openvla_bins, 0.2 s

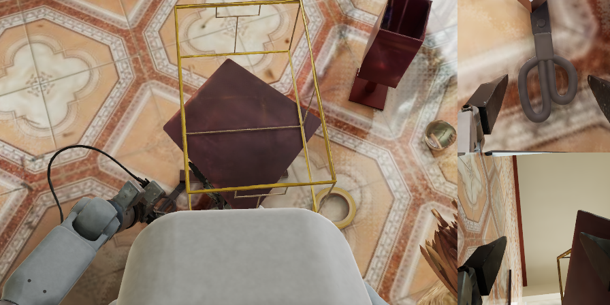R -83 17 1203, -70 -69 18, 7 -31 -95, 72. L -164 131 1386, 38 -3 93, 70 66 -26, 75. Camera 1354, 0 -37 -93

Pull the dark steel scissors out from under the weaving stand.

128 128 129 128 128 128 191 129 128 131 128 128 128 190
